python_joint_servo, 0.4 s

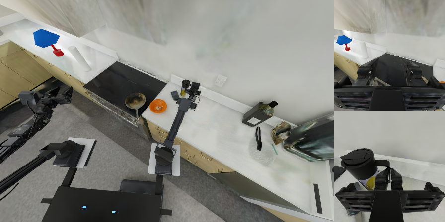R joints -22 61 -20 -33 -27 29, 669 -514 117, 94 -13 -33, -16 -99 -7, 6. L joints 2 -54 67 2 -15 -1, 303 313 453, 100 5 -2, 5 -100 1, 66. Camera -101 -314 938, 51 3 -86, 7 -100 0
right.servo_j([-0.378, 1.057, -0.345, -0.568, -0.469, 0.498])
right.gripper.move(0.006)
left.servo_j([0.028, -0.941, 1.174, 0.040, -0.255, -0.020])
left.gripper.move(0.066)

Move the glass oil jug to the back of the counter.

right.servo_j([-0.364, 1.082, -0.389, -0.553, -0.460, 0.472])
right.gripper.move(0.000)
